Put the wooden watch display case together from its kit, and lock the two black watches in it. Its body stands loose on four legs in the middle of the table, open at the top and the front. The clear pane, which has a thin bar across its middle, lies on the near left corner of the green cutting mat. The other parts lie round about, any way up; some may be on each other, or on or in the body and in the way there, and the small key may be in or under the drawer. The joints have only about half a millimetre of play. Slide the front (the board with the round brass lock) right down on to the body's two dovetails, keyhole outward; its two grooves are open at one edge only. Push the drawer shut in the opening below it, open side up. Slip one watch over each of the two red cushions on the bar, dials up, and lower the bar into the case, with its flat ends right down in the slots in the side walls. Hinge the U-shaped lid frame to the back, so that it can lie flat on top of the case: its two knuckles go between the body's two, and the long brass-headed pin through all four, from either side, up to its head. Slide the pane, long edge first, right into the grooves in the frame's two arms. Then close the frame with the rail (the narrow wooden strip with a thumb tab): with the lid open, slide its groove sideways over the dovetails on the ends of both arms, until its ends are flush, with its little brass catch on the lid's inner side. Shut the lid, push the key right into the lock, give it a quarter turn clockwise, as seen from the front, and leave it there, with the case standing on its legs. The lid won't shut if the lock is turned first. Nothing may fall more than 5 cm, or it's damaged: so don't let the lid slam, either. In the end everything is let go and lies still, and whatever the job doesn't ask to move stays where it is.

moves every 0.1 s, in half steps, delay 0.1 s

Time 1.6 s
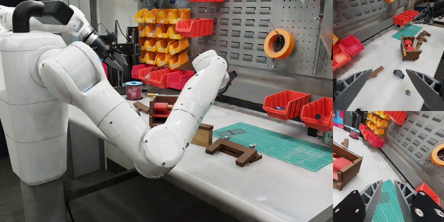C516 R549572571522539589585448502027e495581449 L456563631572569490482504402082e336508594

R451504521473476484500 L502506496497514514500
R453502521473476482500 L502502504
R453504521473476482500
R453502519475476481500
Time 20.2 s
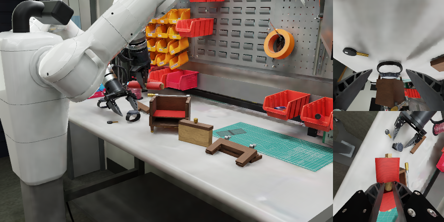C516 R481571581513594531533466588016e493489484 L462609620553571454564501576082e390508603

L510512491
L508508494
L508506494
L510508493
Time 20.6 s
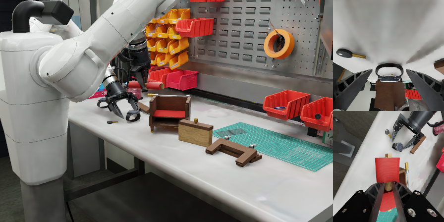C516 R481571581513594531533466588016e493489484 L464612619553571454564501576082e391509603

L510510491
L508506494
L504502496
hold
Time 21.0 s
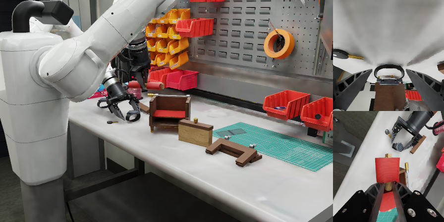C516 R481571581513594531533466588016e493489484 L465613618553571454565501576082e392510603

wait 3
L504500496
L502500498
hold
hold
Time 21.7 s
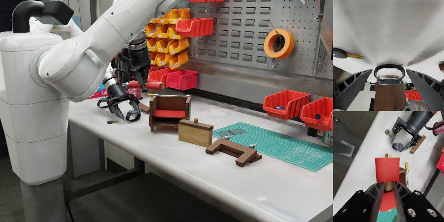C516 R481571581513594531533466588016e493489484 L465613618554571454565501576082e392510603

hold
L500500500500502502460
L500500500500502502460
L502500500500500500460
L500500500500500500460
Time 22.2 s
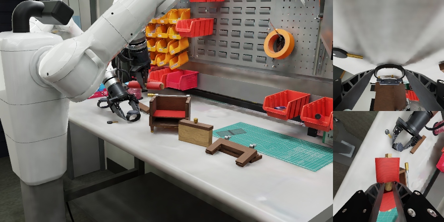C516 R481571581513594531533466588016e493489484 L465613618553571454565501576070e393510603

L500500500500500500460
L500484500
L500466500
L500456502
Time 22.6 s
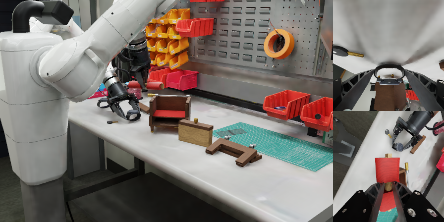C516 R481571581513594531533466588016e493489484 L466611617553571454565501576070e392509602

L498456502
L498474502
L500490502
hold
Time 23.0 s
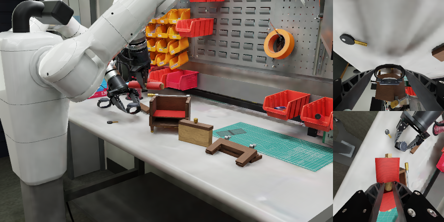C516 R481571581513594531533466588016e492489484 L466604618553571454565501576070e390504601

hold
R498498502 L491478484500492500490
R498496502 L484454465500486500490
R498496502 L481440457500486500490
L481442455498486498490
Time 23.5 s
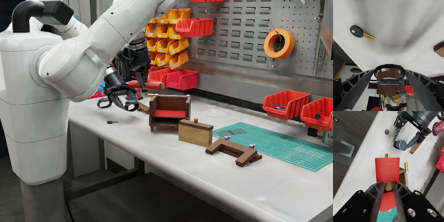C516 R481571581513594531533466588016e492489484 L464599613556571457560501580070e386496597

L481442455500486498490
L481444455500484500490
L483442455500484500490
L481442453500486498490
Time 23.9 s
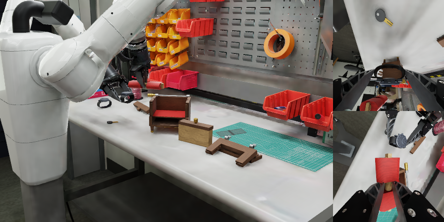C516 R481571581513594531533466588016e492489485 L460588605561571464550501586070e377483587

L481442455500486498490
L484446459500486500490
L488452465502488500490
Re492492502 L490462471502490498490
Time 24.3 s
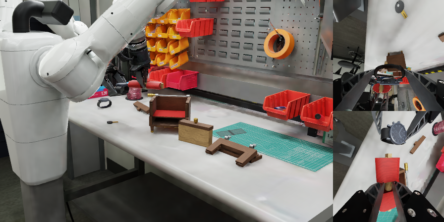C516 R481570581513594531533466588016e492489485 L457577596564570470541501591070e369474575

Re492492502 L491470477500492498490
R504500502 L493478482500494500490
L503486488
L511492489
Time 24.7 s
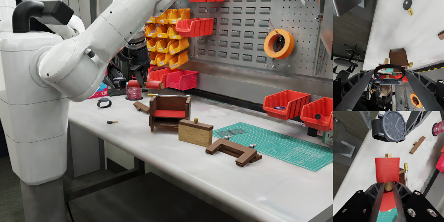C516 R481570582513594531533466588016e491488484 L456572592566570473537501593070e364470567

L516494491500498500490
L514494491
L514496491
L514496491
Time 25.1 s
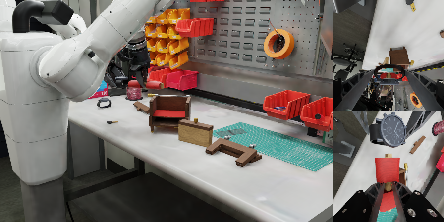C516 R481570582513594531533466588016e491488485 L458570590567570474535501594070e365470566

L512496491
L506498496
hold
hold
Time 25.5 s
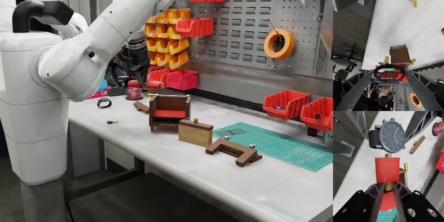C516 R481570582513594531533466588016e491488485 L460570589567570474535501594070e366469565

hold
L506500498502500504490
L512498495502500506490
L512498497502502504490
L512500497
L514500495
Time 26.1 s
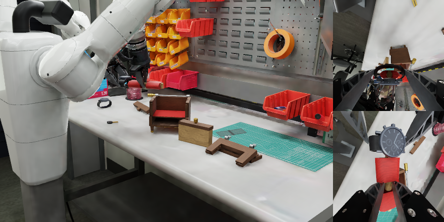C516 R481570582513594531533466588016e491488485 L462570588565572474536501593070e367469564

L512500495
L512500497
L512500497
L510498497
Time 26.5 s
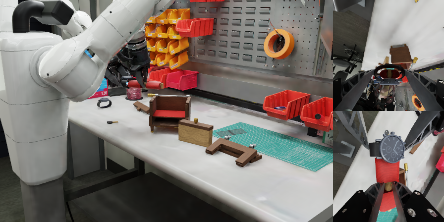C516 R481570582513594531533466588016e491488485 L464570587564572474536501593070e369469565

L512500497
L514500497
L512500495
L512500495
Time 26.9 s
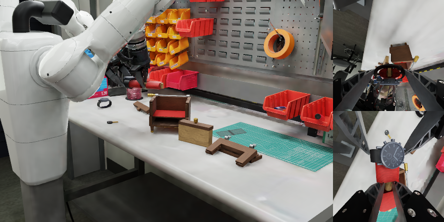C516 R481570582513594531533466588016e491488485 L466570586564572474536501593070e370469565

L514500495
L510500497
L512498497
L514500497
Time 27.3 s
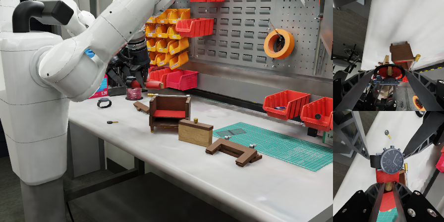C516 R481570582513594531533466588016e491488485 L468570585564572474536501593070e372469565

L512500497
L512500497
L514500495
L510500495
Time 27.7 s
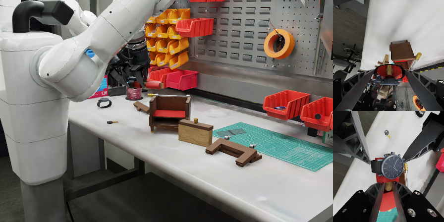C516 R481570582513594531533466588016e491488485 L471570585564572474536501593070e373469565

L510502497
L514502497
L512502495
L506500498
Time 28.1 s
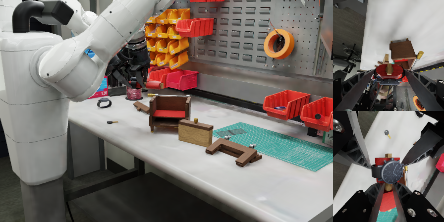C516 R481570582513594531533466588016e491488485 L473570584564572474536501593070e374469565

hold
hold
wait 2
L500500500500500500514
L500500500500500500514
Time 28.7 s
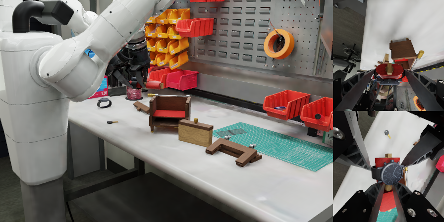C516 R481570582513594531533466588016e491488485 L473570584564572474536501593070e375469565

L500500500500500500511
hold
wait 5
L482480507
L465460514
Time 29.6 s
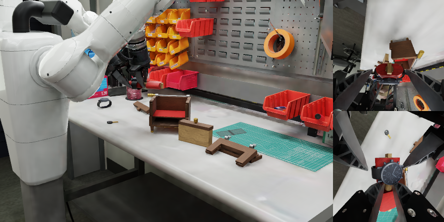C516 R481570582513594531533466588016e491488485 L473569584564572474536501593082e374469565

L457448523
L457448525
L475468516
L494488508
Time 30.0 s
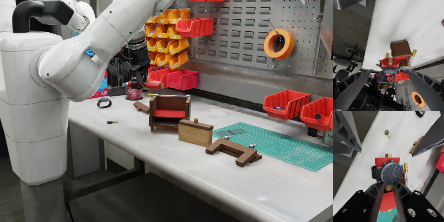C516 R481570582513594531533466588016e491488485 L465561587564572474536501593082e367468561

hold
hold
R529504490500496498490 L491510517507502510500
R557506483500490496490 L484520535513504519500
R569506480502492496490 L486520539515506521500
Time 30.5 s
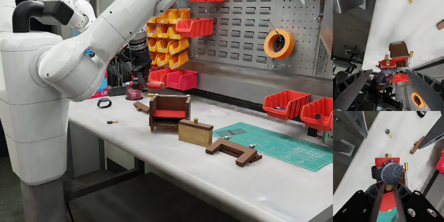C516 R484571581512594531530466589016e492488482 L463561589561576476537500593082e368468560

R554514467504482492490 L483526545517506523500
R543522451507470490490 L479532553520508529500
R525522446508466492490e533530414 L477534557522508531500
R513516449508466492490 L479532559524508529500
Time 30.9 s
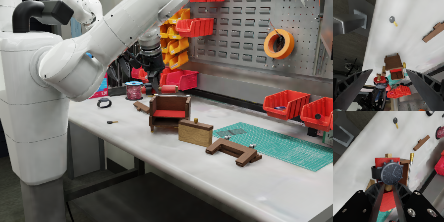C516 R495574574512592537512461591016e497491470 L459567599544589485542495591082e378467559

R504500462510466491490 L477534557522508531500
R502488468511468489490 L477534555522508531500
R503480476509468487490 L477534557522508531500
R501482478505466486490 L477534557522508531500
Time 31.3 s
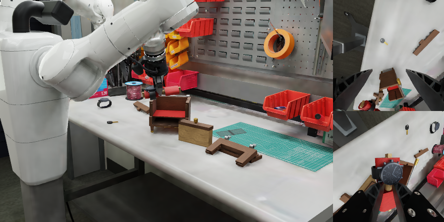C516 R496574566509589546486456589016e500497456 L454574611523597498549490587082e390469559

R492498472499466488490 L477534557522508531500
R484518465494466492490 L475534558522508531500
R482532459488466493490e511524485 L475534560522508531500
R481538457484468493490e510522493 L475534560522508531500
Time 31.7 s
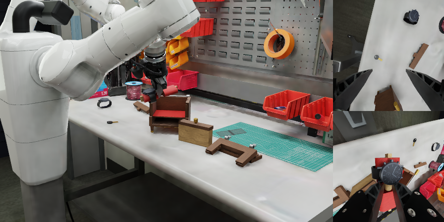C516 R494575560503589545460460582016e501500449 L449581623501599513557488582082e403474558

R480540459484470493490 L475534558524508531500
R486536461483470491490 L475534558524508531500
R492534462483470487490 L473534558522508533500e543538519
R494532464483470487490 L473534560522508531500e538542528
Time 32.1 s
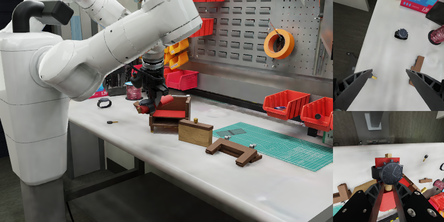C516 R490582552500594535440472575016e502502448 L443587636480593531564488576082e415481558

R498526466483470485490 L481538553520508529500
R504522468483470483490 L479536553520508531500
R508518473485470483490 L475534556522508531500
R513514477485470483490e507506512 L473534558522508531500e536558528
